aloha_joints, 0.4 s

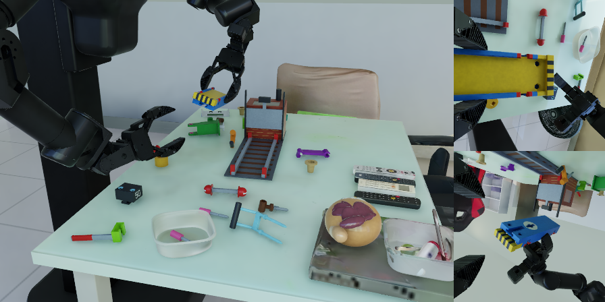R joints 8 -57 64 -98 79 13 -58, 203 -84 191, 49 85 17, -27 -4 96, 80. L joints -30 71 -52 -131 36 44 -53, 243 131 221, -25 -61 -75, -95 1 31, 68. Camera 648 -1114 556, -26 89 -37, 96 28 0
[-0.529, 1.237, -0.904, -2.293, 0.621, 0.762, -0.919, 0.65, 0.137, -0.997, 1.108, -1.716, 1.370, 0.233, -1.009, 0.76]

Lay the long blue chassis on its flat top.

[-0.450, 1.147, -1.008, -2.360, 0.461, 0.819, -0.704, 0.26, 0.137, -0.997, 1.108, -1.716, 1.370, 0.233, -1.009, 0.76]
